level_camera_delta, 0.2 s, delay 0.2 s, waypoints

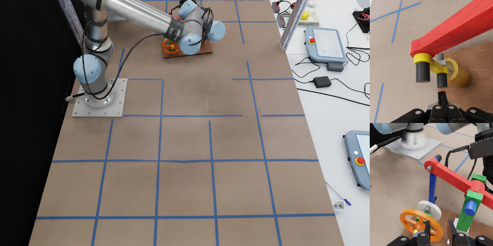R -7 821 1027, -44 58 69, 84 0 54, 26. L 87 906 1192, 50 75 -43, -86 50 -13, 0. Camera 1018, 0 86 51, 100 0 0

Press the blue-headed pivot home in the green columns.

R504500504496504505499 L499500503501500499500
